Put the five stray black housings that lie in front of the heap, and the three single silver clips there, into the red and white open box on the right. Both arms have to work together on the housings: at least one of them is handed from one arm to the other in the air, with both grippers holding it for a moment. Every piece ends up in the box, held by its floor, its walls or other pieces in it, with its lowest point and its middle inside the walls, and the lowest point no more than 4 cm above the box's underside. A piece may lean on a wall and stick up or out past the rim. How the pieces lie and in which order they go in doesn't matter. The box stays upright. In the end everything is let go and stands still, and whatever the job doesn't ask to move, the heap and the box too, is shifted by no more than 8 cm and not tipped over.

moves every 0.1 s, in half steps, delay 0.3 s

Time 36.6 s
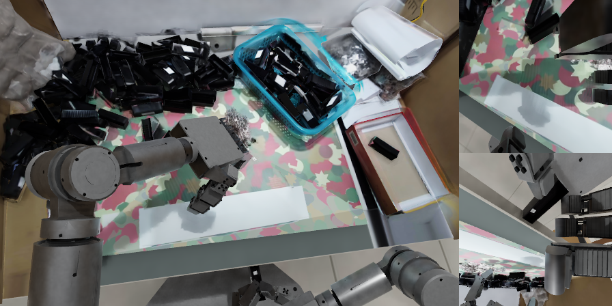C568 R537667239474578557596516521017e644626211 L508646292471583453534555576122e460607218

L496502498
L496502498
L496502498
L496502498
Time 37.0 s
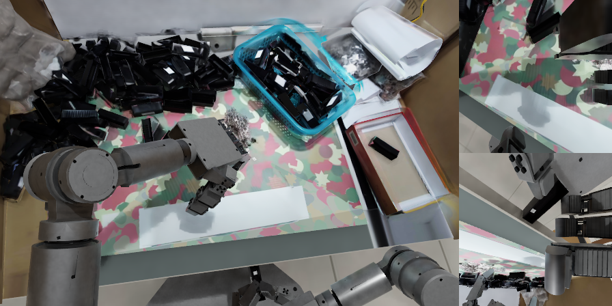C568 R537667239474578557596516521017e644626211 L507646292471583453534555576122e460608218

hold
L500502498
hold
L502502500
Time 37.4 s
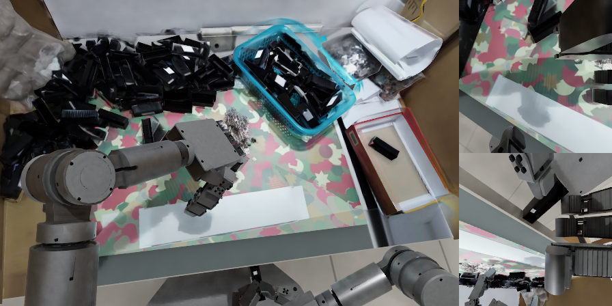C568 R537667239474578557596516521017e644626211 L506646291471583453534555576122e460608217

L502504502
L502504502
hold
L502504502
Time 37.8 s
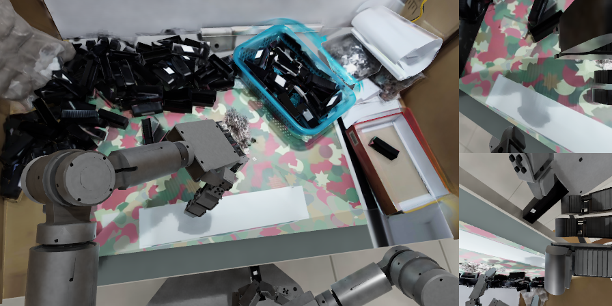C568 R537667239474578557596516521017e644626211 L506647291471583452534555576122e460609217

L502504502
L502502500
L502504500
hold
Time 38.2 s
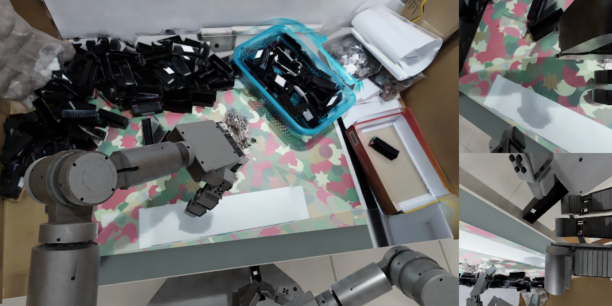C568 R537667239474578557596516521017e644626211 L506648291471583452534555576122e460609217

L502502502
L502504502
hold
hold
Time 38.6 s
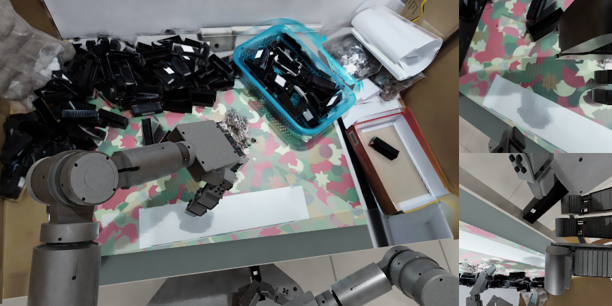C568 R537667239474578557596516521017e644626211 L507648292471583452534555576122e460609217

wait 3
L500502500
hold
L504502484500502502500
L509500471
L515498453498506502500
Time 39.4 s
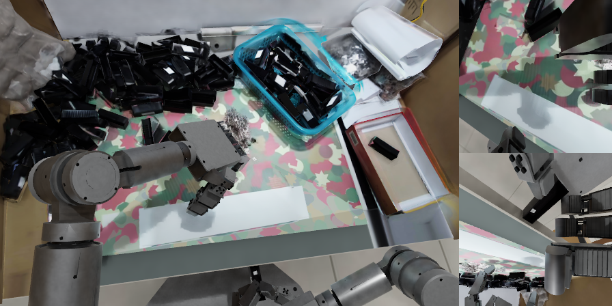C568 R537667239474578557596516521017e644626211 L507649292472583453535555576122e460609217

L519498442498508504500
L519500438497506506500
L519500436498506504500
L519498436498506504500
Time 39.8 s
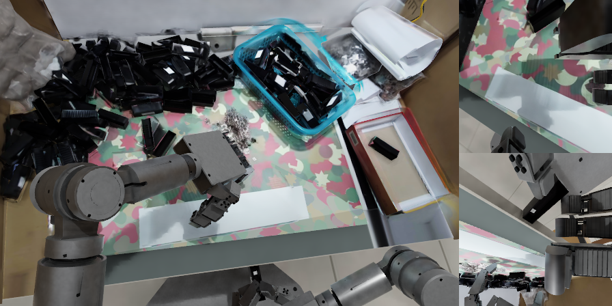C568 R537667239474578557596516521017e644626211 L509648285469583453536556575122e461611212

L519500436496506504500
L519500436498508504500
L519498438497508506500
L519498438497506506500
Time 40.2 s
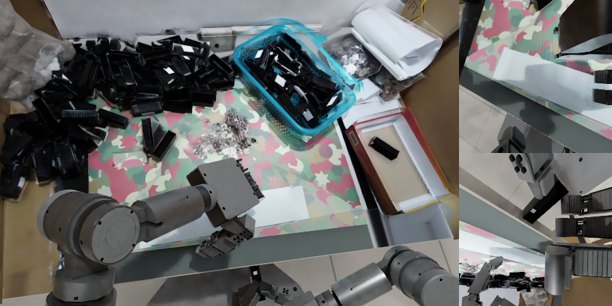C568 R537667239474578557596516521017e644626211 L514648271464581453537558572122e462614205

L519498438498506504500
L519500438498506504500
L519498440498506504500
L516500451498504504500
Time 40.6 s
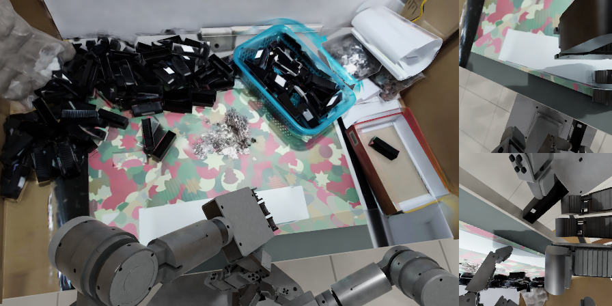C568 R537667239474578557596516521017e644626211 L518647258459579454539560570122e464616198

L513500461498504504500
L504500480
L500500496
hold
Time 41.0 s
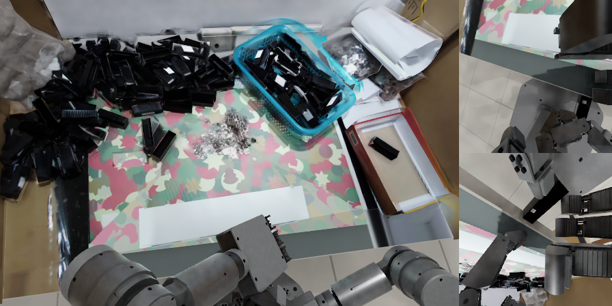C568 R537667239474578557596516521017e644626211 L522647246456577455540562567121e465617192

hold
L499500490
L498500482
L498502480
L500500480
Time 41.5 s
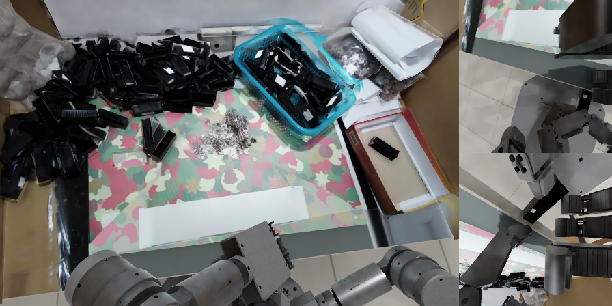C568 R537667239474578557596516521017e644626211 L523646244455577455540563566121e466617191

L503500478
L503502478
L500500484
L499500488
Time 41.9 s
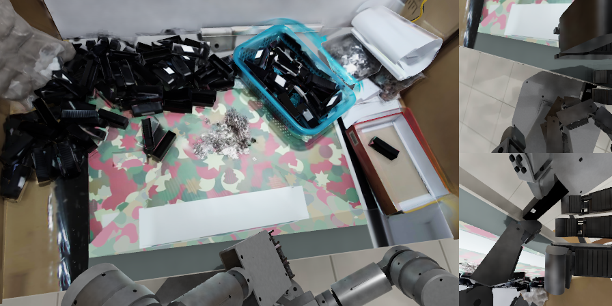C568 R537667239474578557596516521017e644626211 L523646240455577455540563566121e465617188

L501500492
L501500494
L501498494
L500498496
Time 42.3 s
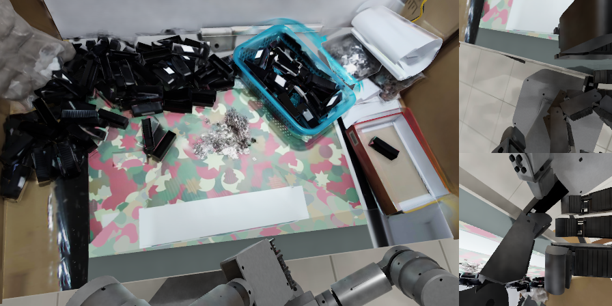C568 R537667239474578557596516521017e644626211 L523646237455577455540563566121e465618186

L500496500
L500494500
L498492514
L497492528
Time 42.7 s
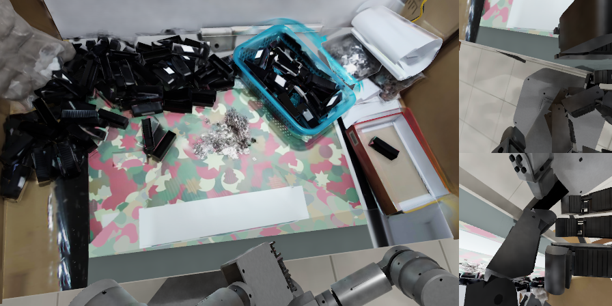C568 R537667239474578557596516521017e644626211 L523647236454576454540564566122e465618186

L492488549
L486484567
L491476581502496498500
L497468592504494496500
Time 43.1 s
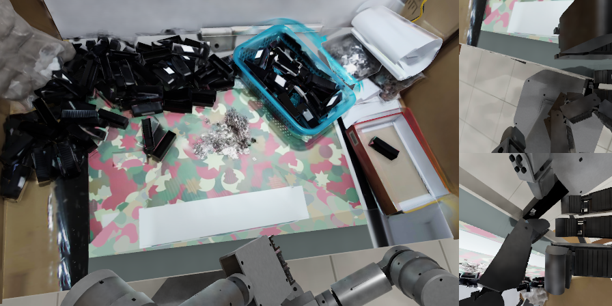C568 R537667239474578557596516521017e644626211 L522645240454576454540564566122e466617189

L516476605509486493500
L533484613515478490500
L527504612511482489500
L517522611505486489500
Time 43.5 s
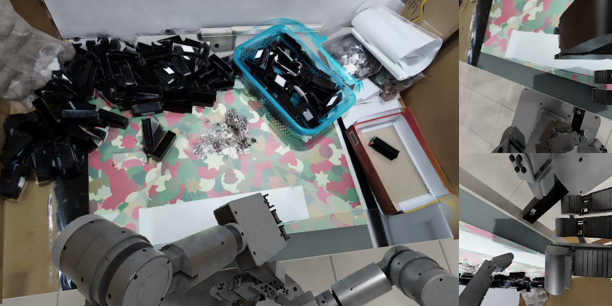C568 R537667239474578558596516521017e644626211 L521641259457578454538562569122e469612201

L513520598503486488500
L510512588503488488500
L509516563501494490500
L505524543501496492500
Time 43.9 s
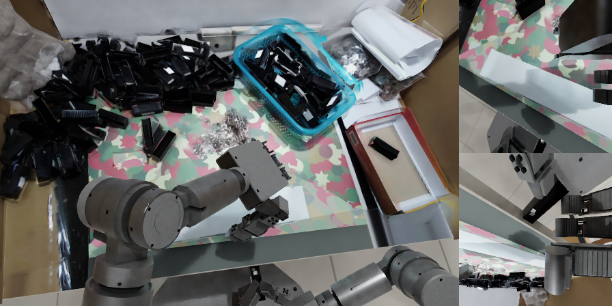C568 R537667239474578558596516521017e644626211 L526643282470584455533554577122e471607210

L501514522
L499502506
hold
hold
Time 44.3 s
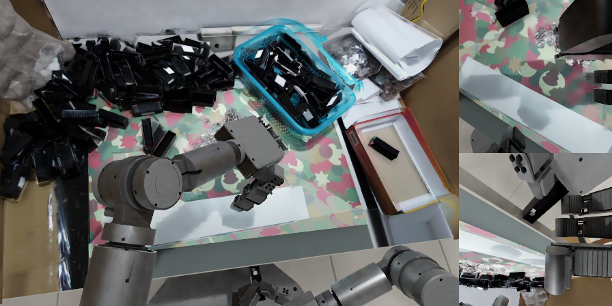C568 R537667239474578558596516521017e644626211 L528647295477586455533551580122e471603216

hold
L500500498
L498500496
L498502496
L498502496
L498502496
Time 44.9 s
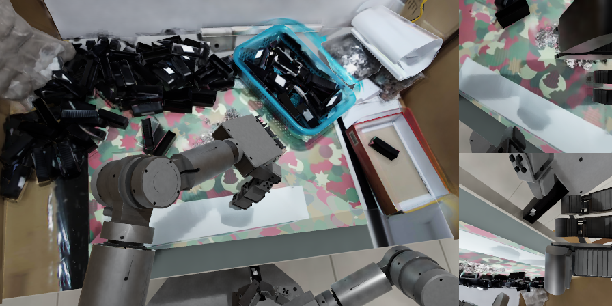C568 R537667239474578558596516521017e644626211 L527647295477586455533550580122e471603216

L498502496
hold
L498500498
L496502498
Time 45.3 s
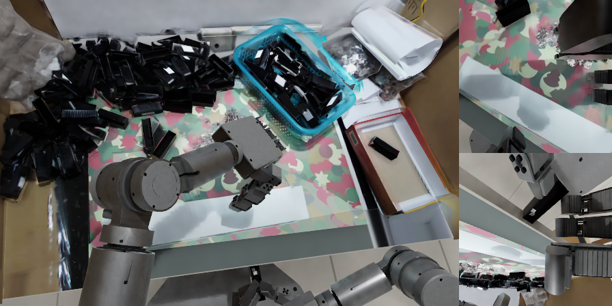C568 R537667239474578558596516521017e644626211 L527647295478586455533550580122e471603215

L496502496
L498502496
L498502496
L498502496
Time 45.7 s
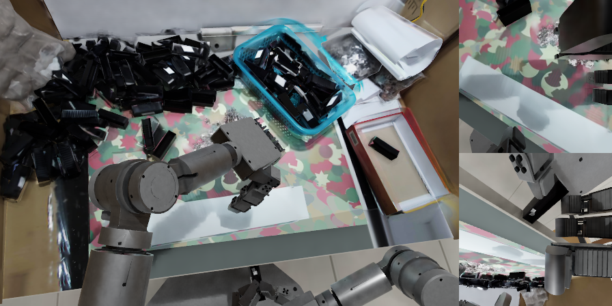C568 R537667239474578558596516521017e644626211 L527647294478586455533550580122e471604215

hold
hold
hold
L502502500
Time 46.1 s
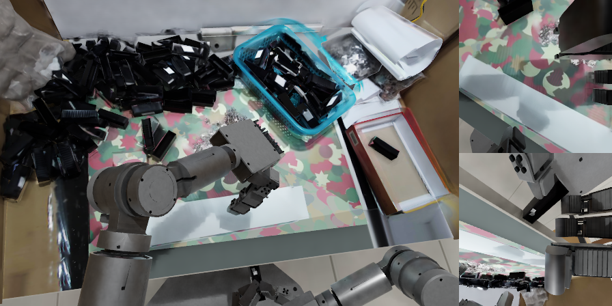C568 R537667239474578558596516521017e644626211 L526648293478586455533550580122e470605214

L502504502
L502504502
L502504500
L502504502
hold
L500502500
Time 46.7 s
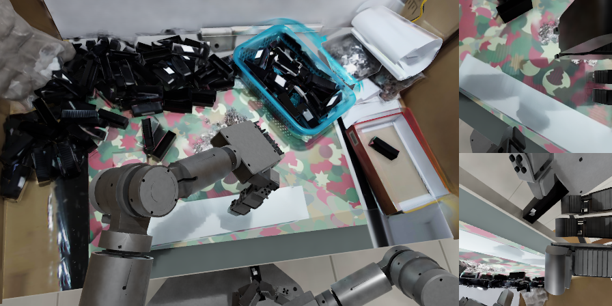C568 R537667239474578558596516521017e644626211 L527648293478586455533550580122e470605214

L502502502
L502504502
L502504502
hold
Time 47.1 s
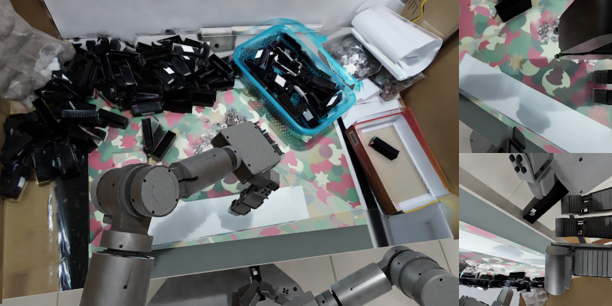C568 R537667239474578558596516521017e644626211 L527649293477586455533551580122e470605214

L502502500
L502504500
L500500500
L500500500
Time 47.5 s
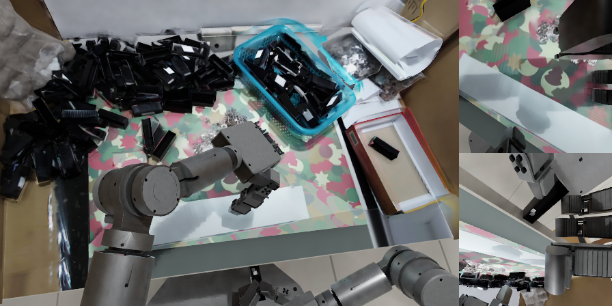C568 R537667239474578558596516521017e644626211 L527650294478586455533550580122e470604214

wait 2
L500502500
L500506500
L498504484498502502500
L495498469
L493498453498506504500
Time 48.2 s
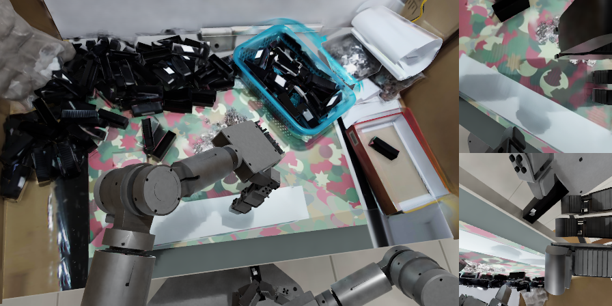C568 R537667239474578558596516521017e644626211 L528650294478587455533550580122e470605214

L493498439495508506500
L493498435495508506500
L491498435495510506500
L491498435495510507500
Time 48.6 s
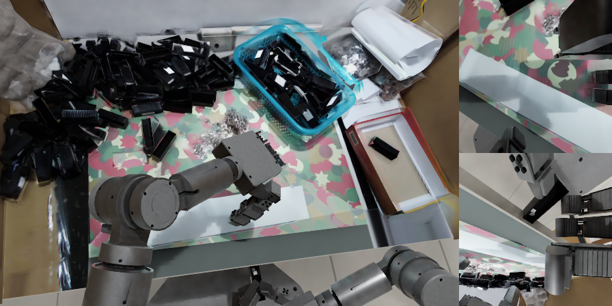C568 R537667239474578558596516521017e644626211 L527649286475585454535552578122e470607210

L493498435497508508500
L493498435497508506500
L491498435495508506500
L491498435495508507500
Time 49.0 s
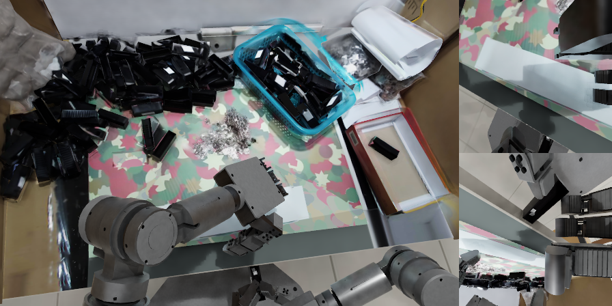C568 R537667239474578558596516521017e644626211 L525648272468583454537556574122e470611203

L491498435497508508500
L493498437497508506500
L493498437495508506500
L494498449495506506500
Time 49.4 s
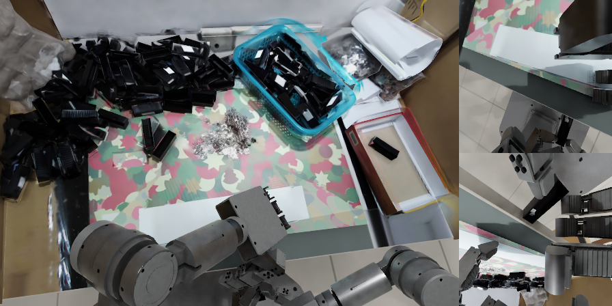C568 R537667239474578558596516521017e644626211 L524647258461580454539559571122e469614196

L496500461498506504500
L498500480
L499502494
hold
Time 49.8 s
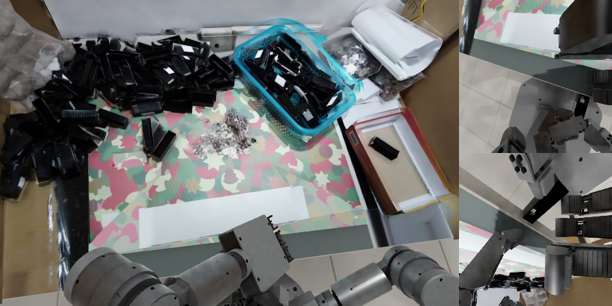C568 R537667239474578558596516521017e644626211 L523647247456578455540562567122e468616191

hold
L499500490
L500500480
L501500478
L499500478
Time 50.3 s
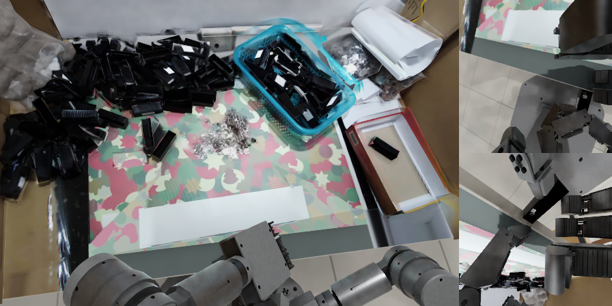C568 R537667239474578558596516521017e644626211 L523647245455577455541562567122e467616189

L501502476
L503502474
L500500482
L499500488
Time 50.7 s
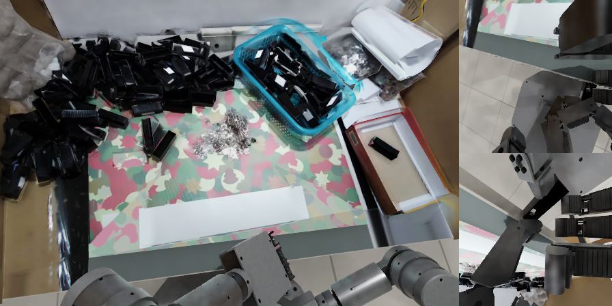C568 R537667239474578558596516521017e644626211 L523646240455577455541563567122e467617186

L501500492
L501500494
L501498494
L500498496
